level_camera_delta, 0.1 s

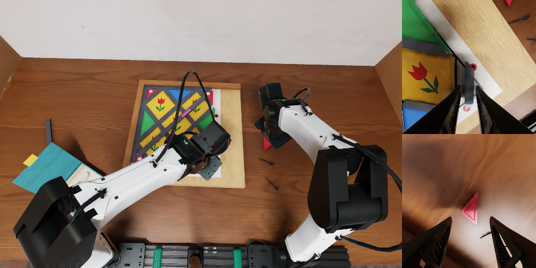R 261 688 329, 28 94 19, 56 0 -83, 64. L 31 656 218, 22 94 25, 75 0 -67, 24. Camera 751, 1 90 43, 100 -2 0

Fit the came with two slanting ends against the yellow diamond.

R500500500500500500501 L501476501506500494499
